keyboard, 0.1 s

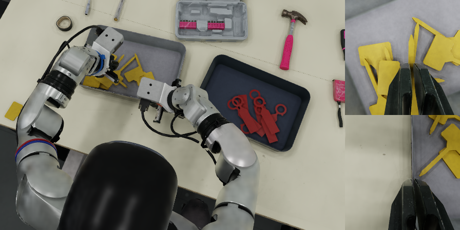R -54 887 321, -59 77 24, 26 -11 96, 3. L -150 877 420, 29 88 37, 80 -1 -60, 5. Camera 925, 0 95 31, 100 0 0

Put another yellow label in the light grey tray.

R> x3 L> d2 f3 s1 x5
